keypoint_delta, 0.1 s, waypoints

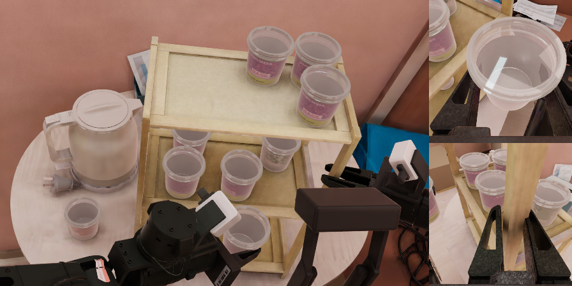R 266 629 507, -88 13 47, 47 -1 88, 21. L 130 676 412, 77 35 53, 57 0 -82, 57. Camera 954, 10 75 66, 99 -13 0

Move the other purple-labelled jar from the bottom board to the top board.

R500499499505501511497502495 L490461499494498510506498494
